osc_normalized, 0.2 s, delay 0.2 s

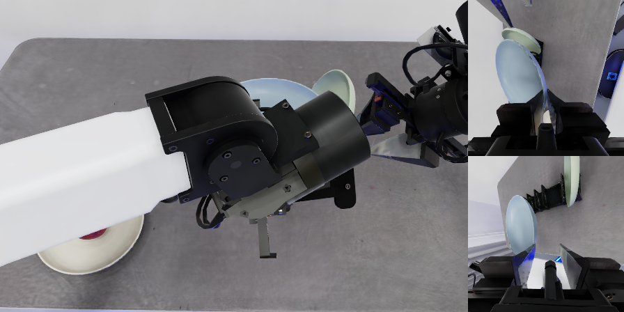R 279 -163 273, 30 52 -80, -14 -80 -58, 46. L 238 -32 245, 58 -11 -81, -82 -8 -57, 6. Camera -21 0 622, 61 1 -79, 2 -100 0

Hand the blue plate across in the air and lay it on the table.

[0.011, 0.028, 0.009, 0.035, 0.048, 0.015, -0.05, -0.026, 0.008, 0.000, 0.047, -0.017, -0.025, 1.00]
